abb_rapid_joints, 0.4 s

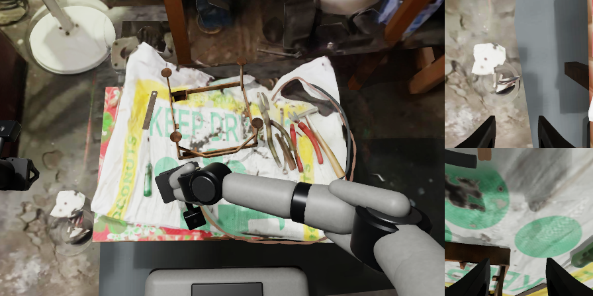R joints -41 8 -80 -80 -88 -24 -53, 406 114 65, 40 13 -91, -35 94 -2, 39. L joints -16 76 -23 -96 70 52 -4, 400 454 132, 27 -1 -96, -6 -100 0, 29. Camera 183 13 833, 37 -1 -93, -2 -100 0
T_ROB_R: MoveAbsJ [-41.4,8.4,-79.6,-80.1,-88.2,-24.0,-52.9], vmax, fine, tool0;
T_ROB_R: g_MoveTo 38.9;
T_ROB_L: MoveAbsJ [-15.9,76.4,-23.4,-96.2,69.6,52.3,-3.8], vmax, fine, tool0;
T_ROB_L: g_MoveTo 29.4;

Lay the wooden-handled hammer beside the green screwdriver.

T_ROB_R: MoveAbsJ [-55.4,24.0,-86.2,-88.4,-83.0,-29.4,-38.9], vmax, fine, tool0;
T_ROB_R: g_MoveTo 39.3;
T_ROB_L: g_MoveTo 29.6;
